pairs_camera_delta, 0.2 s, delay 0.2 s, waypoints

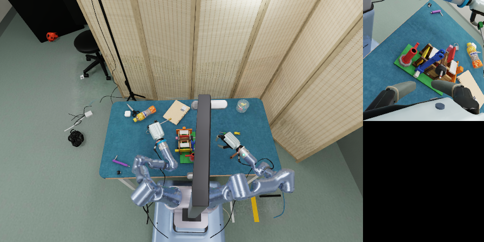R 239 146 1258, -79 30 53, -39 -92 -6, 23, tips -6 73 133, -4 120 140, -12 86 85, -30 86 81, -49 91 78. L -182 36 1331, -24 -21 95, -31 -91 -28, 13, tips -8 76 132, -6 115 139, 5 86 85, 23 87 81, 41 93 78. Camera 1403, -1 -49 -87

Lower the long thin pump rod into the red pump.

R: position x=-10 y=+3 z=-1 rotation rx=-1.2 ry=-6.0 rz=+1.3 grip=+6 thumb thumb_x=+0 thumb_y=+0 thumb_z=+0 ring ring_x=+0 ring_y=+0 ring_z=+0 little little_x=+0 little_y=+0 little_z=+0 | L: position x=+16 y=-17 z=-10 rotation rx=+2.7 ry=-1.1 rz=+4.9 grip=-13 thumb thumb_x=+0 thumb_y=+0 thumb_z=+0 index index_x=+0 index_y=+0 index_z=+0 middle middle_x=+0 middle_y=+0 middle_z=+0
